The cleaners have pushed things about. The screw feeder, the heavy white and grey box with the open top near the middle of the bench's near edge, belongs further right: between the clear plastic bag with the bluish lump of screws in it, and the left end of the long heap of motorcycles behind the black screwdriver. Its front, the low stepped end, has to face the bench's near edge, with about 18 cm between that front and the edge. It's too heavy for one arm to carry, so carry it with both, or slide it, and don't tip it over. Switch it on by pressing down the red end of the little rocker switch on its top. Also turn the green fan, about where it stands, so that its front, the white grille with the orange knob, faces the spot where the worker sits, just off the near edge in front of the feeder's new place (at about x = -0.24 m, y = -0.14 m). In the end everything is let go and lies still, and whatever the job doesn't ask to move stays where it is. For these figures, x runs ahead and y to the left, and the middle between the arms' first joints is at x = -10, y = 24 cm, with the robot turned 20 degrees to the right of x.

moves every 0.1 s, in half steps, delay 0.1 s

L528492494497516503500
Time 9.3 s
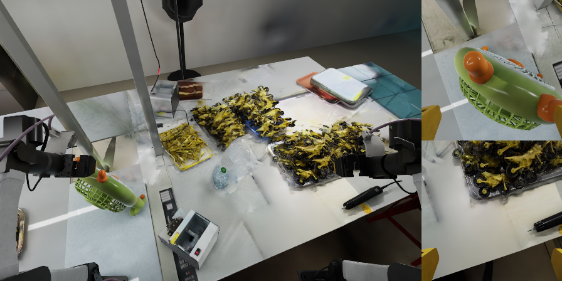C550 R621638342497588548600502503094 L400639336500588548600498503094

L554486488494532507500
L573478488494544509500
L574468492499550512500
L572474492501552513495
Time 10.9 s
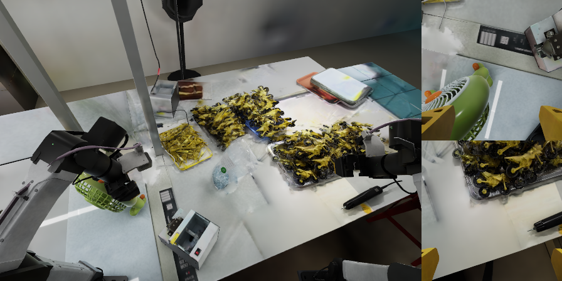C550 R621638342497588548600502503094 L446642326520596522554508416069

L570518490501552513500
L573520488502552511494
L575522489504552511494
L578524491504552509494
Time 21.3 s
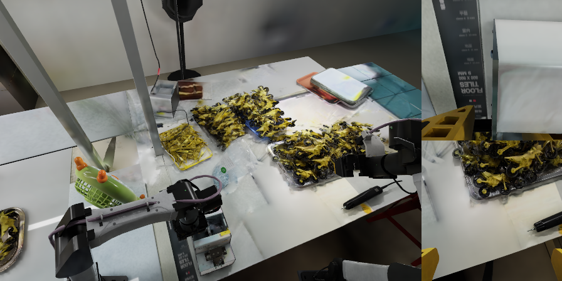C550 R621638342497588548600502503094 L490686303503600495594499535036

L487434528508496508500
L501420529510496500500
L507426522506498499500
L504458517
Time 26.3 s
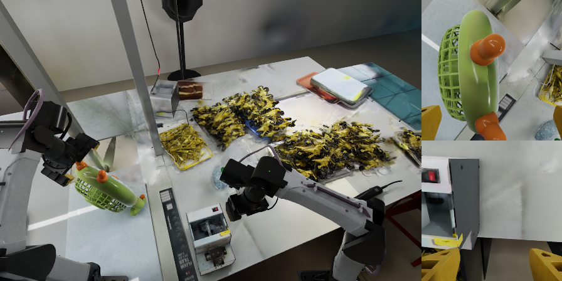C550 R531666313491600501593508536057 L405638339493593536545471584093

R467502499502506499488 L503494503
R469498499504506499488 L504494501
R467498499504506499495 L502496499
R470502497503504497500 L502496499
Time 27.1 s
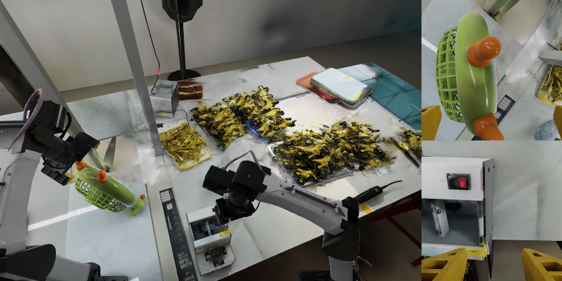C550 R523668311494600501594505533045 L405637340493592538547470583093

R480500499
R485498503
R491496504
R493496504
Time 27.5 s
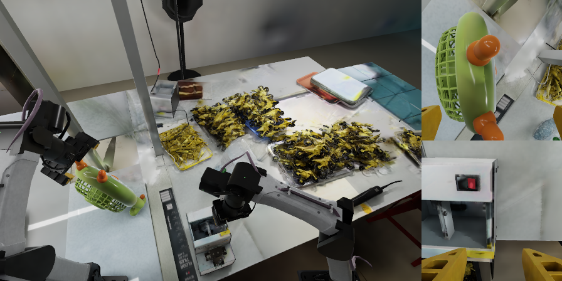C550 R521669310495600501594505533045 L405636339493592538547469583093

R493496503
R493496503
R495498503
hold
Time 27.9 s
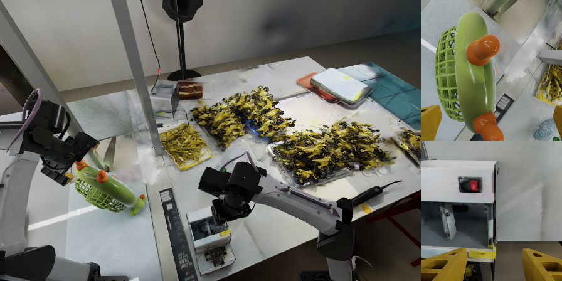C550 R520668311494600502595505532045 L405636339493592538547469583093

hold
hold
hold
hold
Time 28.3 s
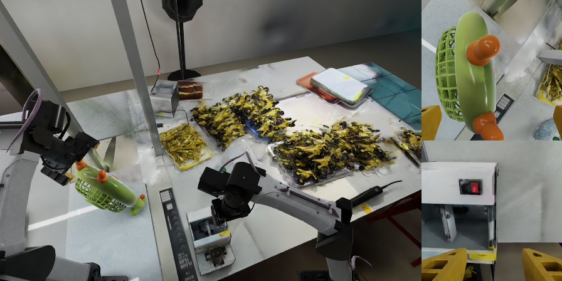C550 R520668311495600503595504532045 L405637339493592538547469583093

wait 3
R499526498496502493491 L499530498488498499495
R497552497493504486491 L497562495474498498495
R497548497493504486495 L497554497478498499500
R500550498496504491500 L496556501476500498500
R502548499 L494562501471500500500
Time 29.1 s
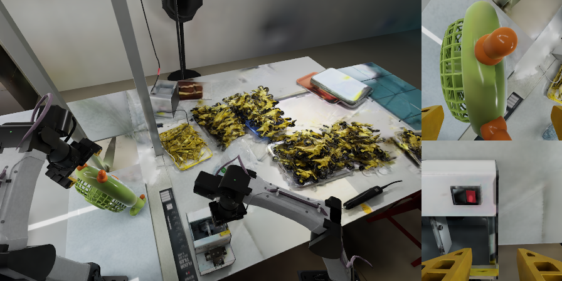C550 R519675311500600500595500531036 L405643338494595530546476585089

R507554496 L496570501467498499500
R512548494 L496572501466500498500
R512532494 L496560501469500499500
R511522496 L496550501476500498500
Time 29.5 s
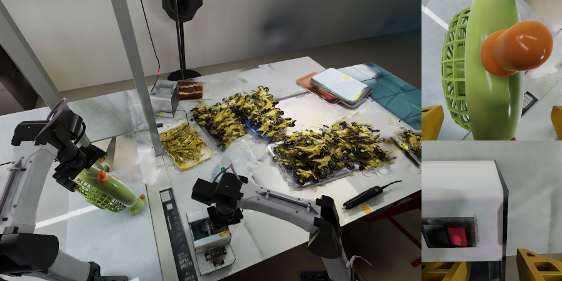C550 R519685311503600499595497530036 L405652338495599515546489588089

R511508496 L496538501482500500500
R511500496 L496528501485500501500
R509490496501500504476 L496520501489500502476
R509486498501500506476 L496516501490500500476
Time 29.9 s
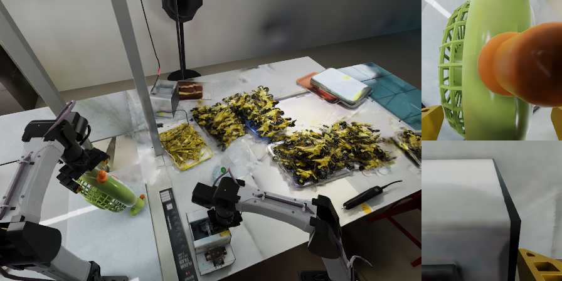C550 R519690311504600499595496530030 L405657338496600508546494589083

R506484499501500506489 L496514499492500500489
R508482500 L496512501492500500500
R508482500 L496512501494500501500
R508482500501500506500 L495510503
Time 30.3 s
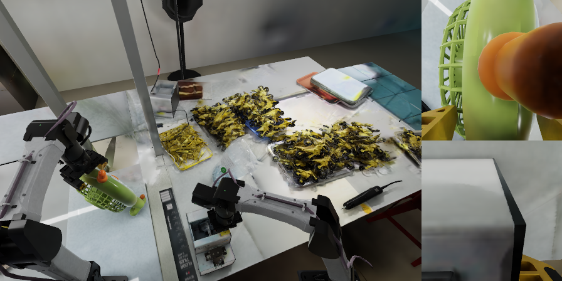C550 R520690310504600499595496530012 L405658338496600506546496589066

R504484499501500504487 L496504501498500501460
R502488499501500504487 L498502501500500502460
R504496501500500500493 L500502502500500500460
R506498501500502500493 L499502504500500500460
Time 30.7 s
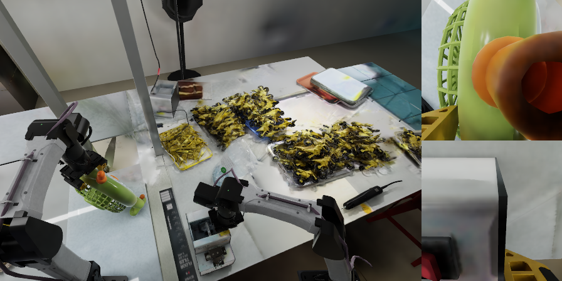C550 R520688310501600499595499531007 L405658337496600504546498589062

R504496501500502500493 L499502504500500500460
R500484500505502487493 L499502504
R494472499510500474493 L499502504
R494474507511502478493 L499502504500506500490
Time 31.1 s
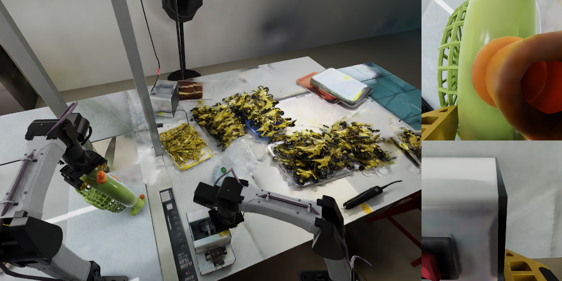C550 R520687310505600499595495531007 L405658337496600504546498589061

R488488509508502492494 L499500504500510500490
R498496516 L497498505502526500490
R508496518 L498494508502542500490
R522496521506498499493 L498496510502556500490
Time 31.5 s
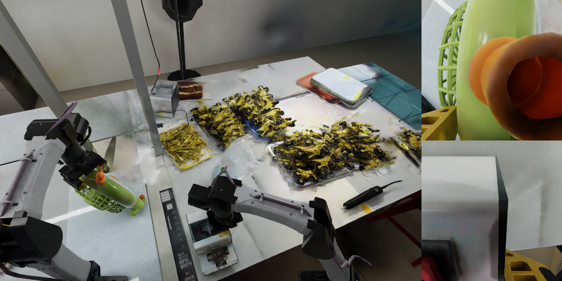C550 R521685309512599501594488531007 L404658337496600504549499587060

R537498527504496499493 L501496515504562501490
R555496535505496497493 L502498517504564499460
R570492543507494496493 L502498519505564497460
R587488549508492492493 L504498519505566497460
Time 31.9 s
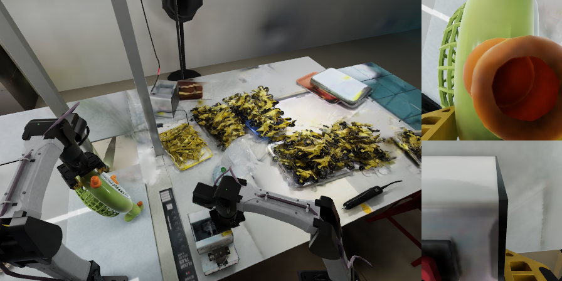C550 R523686310508600499595493532007 L403658336496600503569500573058

R595486553511492488493 L504498519505566497490
R594484555511492490493 L508498520505566497490
R590486554512490491494 L510498521505566495490
R588486553512490491493 L510498519505568495490
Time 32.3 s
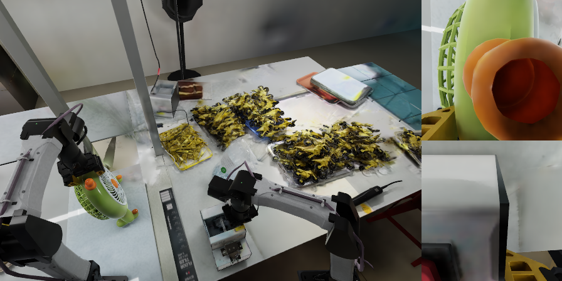C550 R534686314508600498594493533007 L402658337497600503586501552058

R588484553512490491493 L510498519505568495490
R588484555512490491494 L512500519505568495460
R590484556512492491494 L509500516505568497460
R590484554514492491493 L510500517505568497460
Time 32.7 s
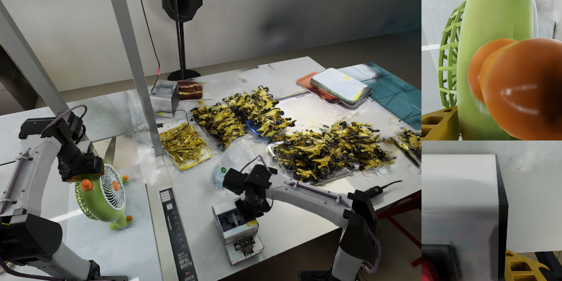C550 R545686319508600497593493535007 L402657338499600504596499527055

R590484554514492491493 L511500515505570497460
R588484553514492491493 L511500515505570497490
R588484553514492491494 L511500515505570497490
R588484553514492491494 L513502515505570497490
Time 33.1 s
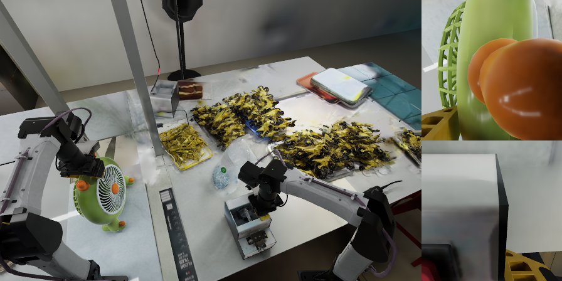C550 R556686324508600497594493535007 L402657339501600505600499499055

R588484553514492491493 L513502515505570497490
R589484551514492491494 L513504515505564497490
R589482551514492491494 L513506513503556497490
R587482551515490489494 L514508511503546497490
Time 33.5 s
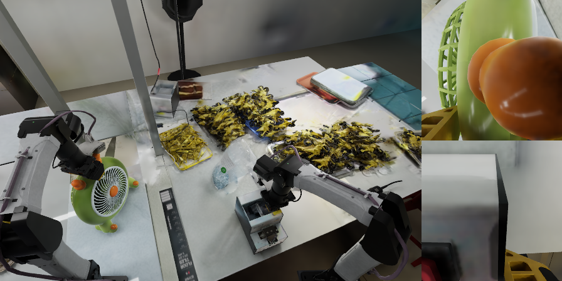C550 R568686328507600497594494534007 L402657340502600505596499474055

R585482550512490491494 L512508511501538496490
R579480549514490491493 L512508509501528496490
R577480547516492493493 L512508509500524498490
R572478545519492496494 L510508509500518498531
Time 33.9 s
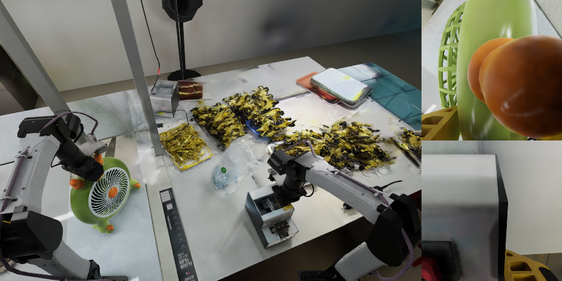C550 R579686333507600497594494534007 L402657340503600506593499463055

R570476543519492496494 L510508509500516498531
R564474544521490497494 L508478508513514499527
R559472545523488499494 L509442506526506502500
R542472539521488497494 L507442504526502502500
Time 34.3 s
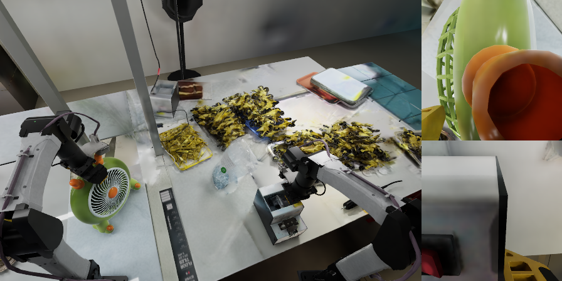C550 R588687336505600500595495531007 L402658341504600505590499456087

R540470540519488496493 L507418506536498502500
R538470540519488498493 L507408504540498503500
R538470540519490498493 L507406504540496503500
R531470536519490498494 L506414501538496503506
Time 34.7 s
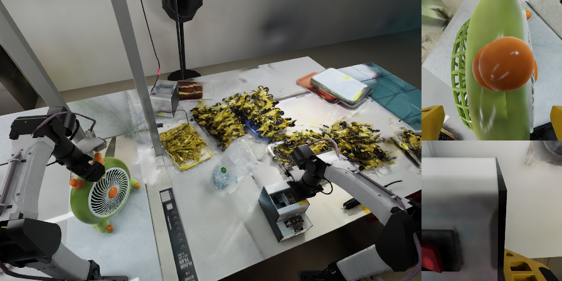C550 R593686338504600502595495532007 L402651342502599516589505455088

R521470532519490498494 L506424501533496501506
R517470531518490500493 L506434499529496500500
R518470529518492500493 L506438499527496500500
R516470528519492498493 L507442497525496500500
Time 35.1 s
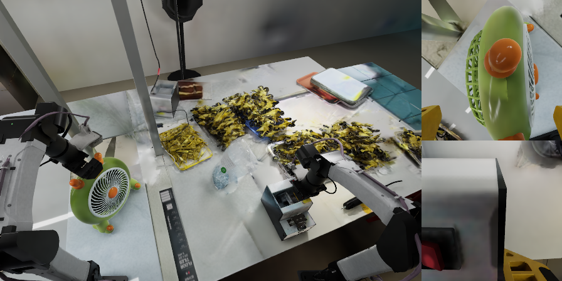C550 R596686339503600503594496532007 L402645342501597526589511456093

R514470530519492498493 L507442497525496500500
R514470530517492498493 L507442497525496500500
R514470530517494498493 L507446497523496499500
R516470530517494498493 L507452497521496499500
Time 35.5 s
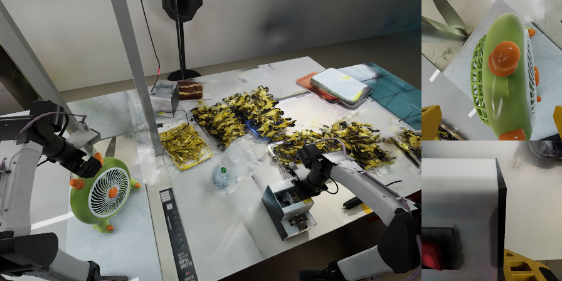C550 R597686340503600504594496533007 L402642343500595531589514456093

R517470531519494498493 L507458496517496498500
R515470532519494498493 L505460495516496500500
R512470529521494499493 L505460495516496500500
R510470529521494499493 L505462495515496499500
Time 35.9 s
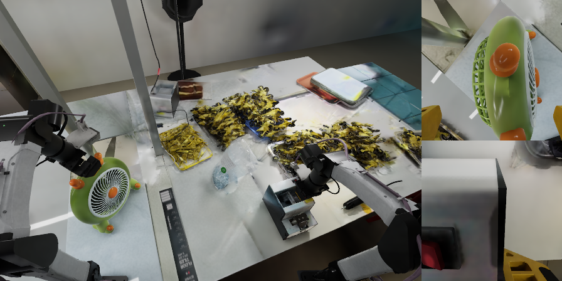C550 R598686340502600504594496533007 L402640343500595533589515456093

R509470531521494499493 L505466495513496499500
R509472531521494499493 L505480497509496498500
R508474528519496498494 L504494499
R507476522516498500494 L504502501
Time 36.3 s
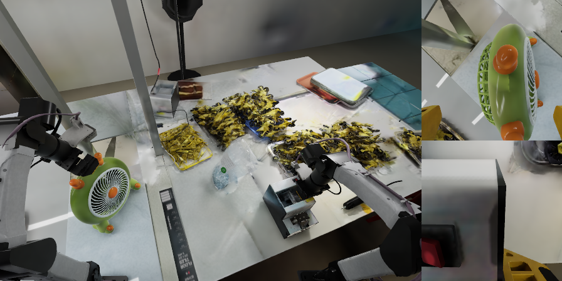C550 R598685341502600509594495535007 L402636342499592539589518458093

R503484513512500501494 L501504502
R498490508507500504494 L501504502
R493494503505500505493 L500504502
R490498500504500507494 L500504500
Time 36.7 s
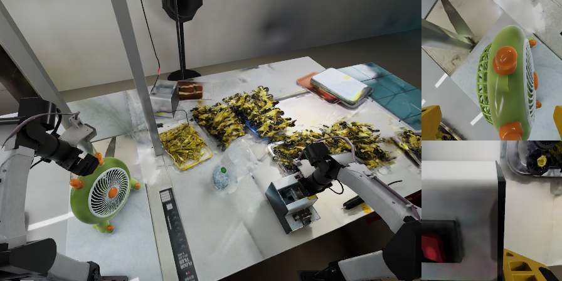C550 R600683344504599516593490535007 L403635342500592539590518459093

R488500497504500507493 L500504500
R490500498503500507493 L500504500
R491504496499502506493 L500504500
R490504498499502506493 L500504500
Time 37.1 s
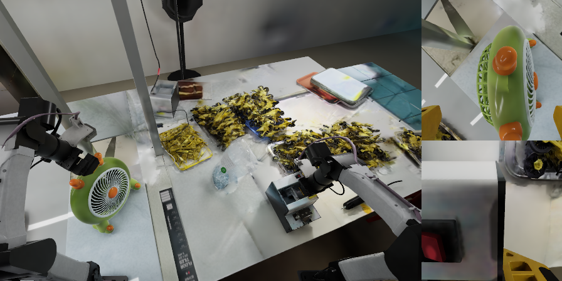C550 R600682344504598518593490536007 L403635342500592539590518459093

R490504498499502506493 L500504500
R490504498499502506493 L500504500
R490504498499502506493 L500504500
R490504498499502506493 L500504500
R492504498 L500504500
R492504498 L500504500
R492504498
R492504498
R492504498
R492504498
R493504496
R494504499
R494504499
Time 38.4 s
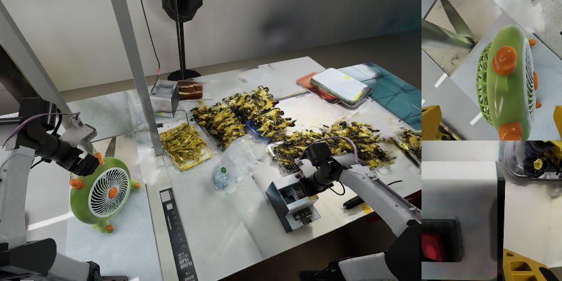C550 R601682344504598519593490535007 L403636342500592539590518459093

R494504499
R494502499
R495502497
hold
R509496498498492491494
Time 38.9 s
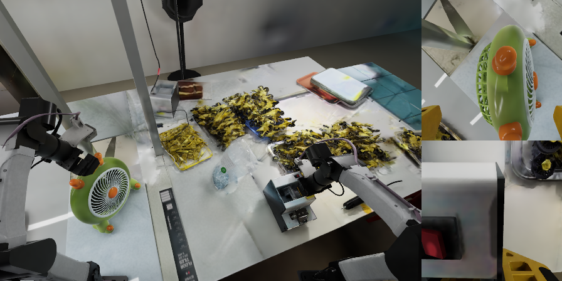C550 R598683344498598518595496531007 L403636342500592539590518459093

R514496501501492488493
R514496501501492488493
R514496503502492490493
R511496505502494492493
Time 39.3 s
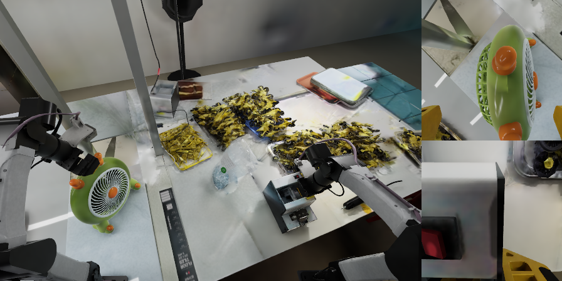C550 R599683343499598518594495533007 L403636342500592539590518459093

R507496504501496494493
R503496503
R501496504
R501494504
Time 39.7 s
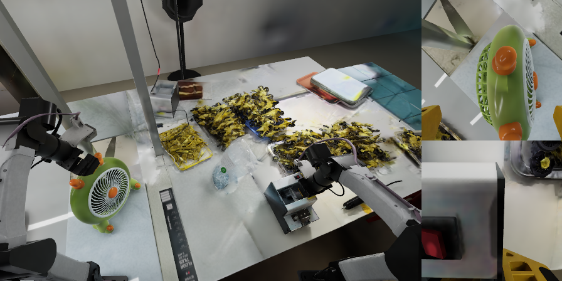C550 R599683343501598518593493535007 L403636342500592539590518459093

R498494510
R494494517
R484490535502502500493
R472486551
R465482562505506503493
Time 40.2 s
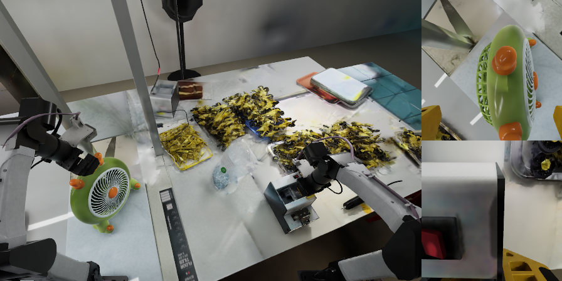C550 R599683345503599516593492536007 L403636342500592539590518459093

R463480561505508503493
R466482560503510503493
R468486558503508503493
R473490562503508503493
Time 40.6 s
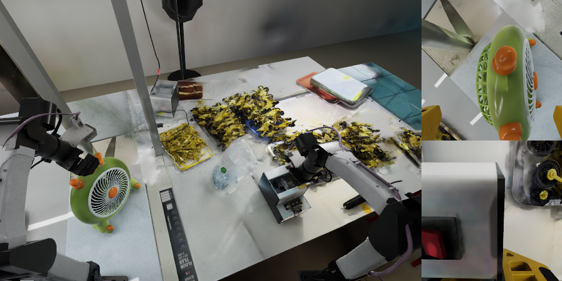C550 R592682356503599516593491536007 L403636342500592539590518459093

R477490562503506503493
R478488561505504503493
R479488555505504503493
R482486543505504503493
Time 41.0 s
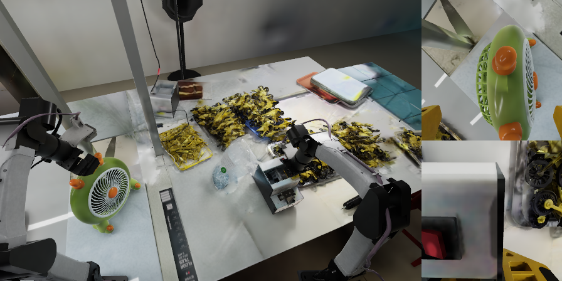C550 R589682365503599516593491536007 L403636342500592539590518459093

R484486535505504503493
R487486530503502503493
R487486528503502503493
R489484522505504503493
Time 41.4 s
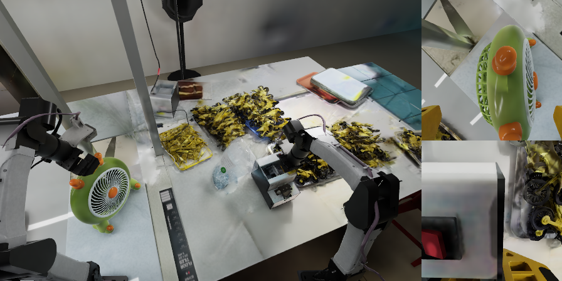C550 R588682370503599515593491536007 L403636342500592539590518459093

R492484519505504503493
R492484517505502503493
R492490515505504503493
R493496511505504503493
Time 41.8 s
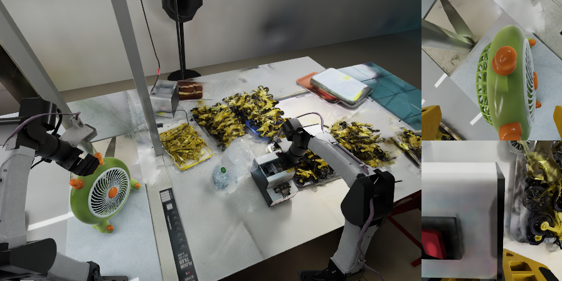C550 R587683372503599515593491536007 L403636342500592539590518459093

R494498509505504503493
R494500507505504503493
R497500505505504503493
hold
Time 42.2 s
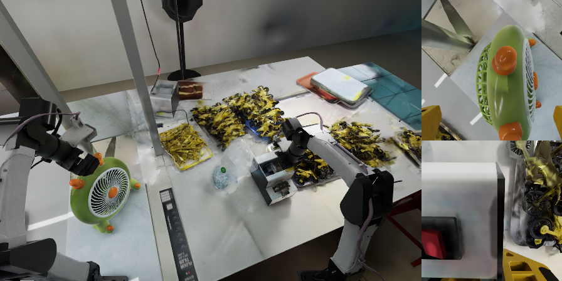C550 R587683373503599517593491536007 L403636342500592539590518459093

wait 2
R499510504497504503493
R500518508491502504493
R501526515487502505493
R500532518484502507493
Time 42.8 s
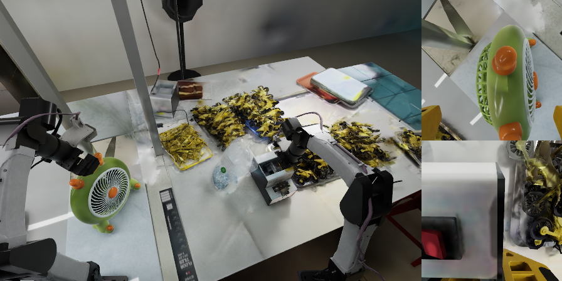C550 R586683373503599516593491536007 L403636342500592539590518459093

R501536521482502508493
R501540521482502508493
R498536516486500507493
R497530514488500506493
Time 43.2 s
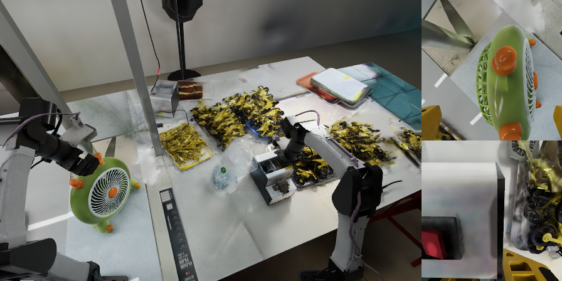C550 R587686376501600508593497536007 L403636342500592539590518459093

R498524510493502504494
R498522508495502503494
R499520506495502503525
R499520506495502503525
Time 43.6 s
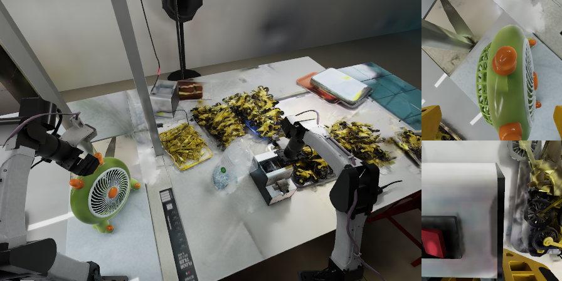C550 R587687377499600506593498536011 L403636342500592539590518459093

R500522502494502501517
R509536488487502495500
R511538488487502493500
R511536488487500493500
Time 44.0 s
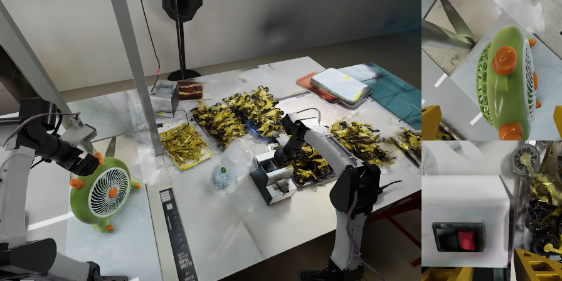C550 R586685379496599509593501536031 L403636342500592539590518459093

R511522488489500493500
R509502490491500494500
R507460497
R503424507
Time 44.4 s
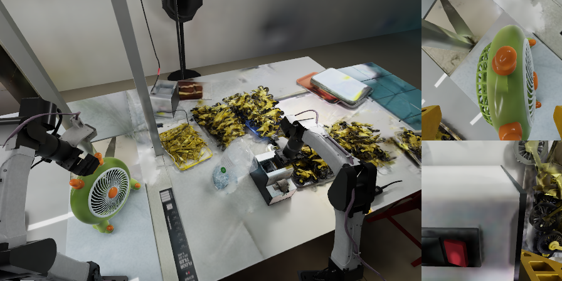C550 R586687376498600502593501536031 L403636342500592539590518459093

R501412515510500500500
R500420516516500502500
R493446523516500502490
R485464529514498503490
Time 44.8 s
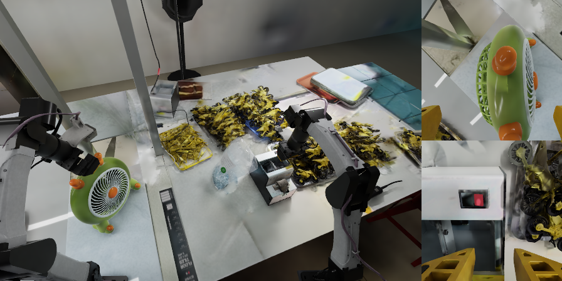C550 R586674377497600507593501536029 L403636342500592539590518459093

R482484535512498503484
R481498530510498502489
R480504524508498502495
R483500519508498502500
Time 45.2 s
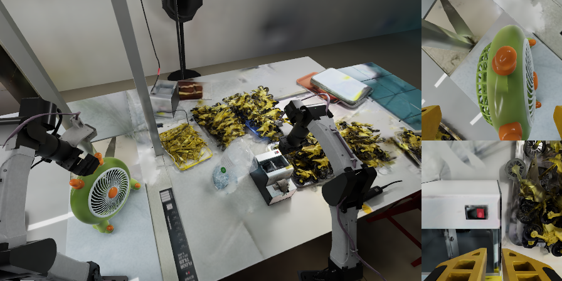C550 R585671382495599511593500536011 L403636342500592539590518459093

R483496519508498502489
R483496519508498502489
R481496520508498502500
R481498520508498502500
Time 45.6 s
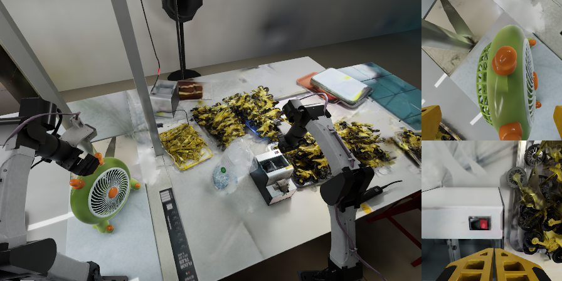C550 R583671384495599514593500536000 L403636342500592539590518459093

R480498522507498504500
R486498517505498503500
R487498511
R490498506
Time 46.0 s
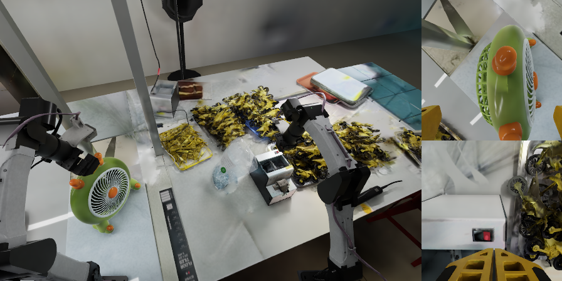C550 R582671386494599516593500536000 L403636342500592539590518459093

R491496504
R491496504
R491496504
R491498504
R495500503
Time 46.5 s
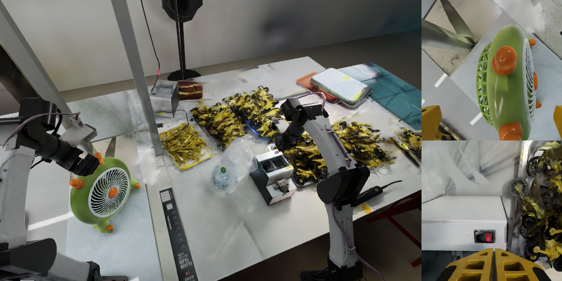C550 R581671386493598516593500537000 L403636342500592539590518459093

R497500503
hold
hold
hold
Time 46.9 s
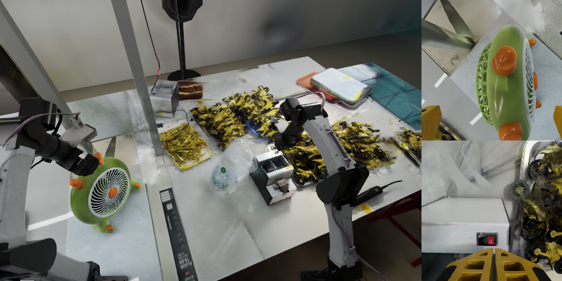C550 R580671387493598517593501537000 L403636342500592539590518459093

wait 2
R500502498
R499506498
R499510496
R500516492
R503510488
